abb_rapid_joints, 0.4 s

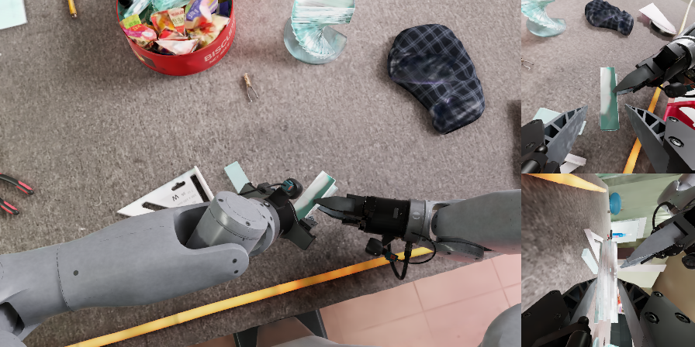R joints -32 -27 -48 -94 -38 2 -61, 262 -127 87, 47 87 -13, 12 9 99, 30. L joints 28 -54 9 -122 -99 37 41, 261 -77 117, 18 -49 -85, -83 -54 14, 59. Camera 148 17 945, 22 -6 -97, -27 -96 0
T_ROB_R: MoveAbsJ [-31.6,-27.1,-48.1,-94.3,-38.0,2.1,-61.2], vmax, fine, tool0;
T_ROB_R: g_MoveTo 29.6;
T_ROB_L: MoveAbsJ [28.4,-54.0,8.9,-122.5,-98.7,37.2,40.8], vmax, fine, tool0;
T_ROB_L: g_MoveTo 59.1;

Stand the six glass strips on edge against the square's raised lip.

T_ROB_R: MoveAbsJ [-33.2,-27.3,-47.2,-98.2,-30.4,2.6,-59.0], vmax, fine, tool0;
T_ROB_R: g_MoveTo 0.0;
T_ROB_L: MoveAbsJ [26.8,-33.2,8.0,-131.4,-90.9,38.4,30.9], vmax, fine, tool0;
T_ROB_L: g_MoveTo 59.8;
